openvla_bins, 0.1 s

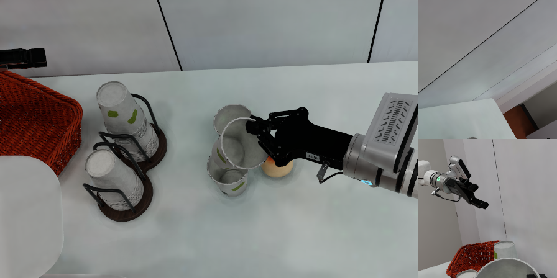R 63 -19 665, -85 -28 45, 48 -75 46, 3. L -243 -113 665, 95 -12 30, 31 6 -95, 62. Camera 806, -15 -48 -87

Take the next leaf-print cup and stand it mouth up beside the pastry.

133 133 133 123 137 127 0 128 128 129 160 124 139 255
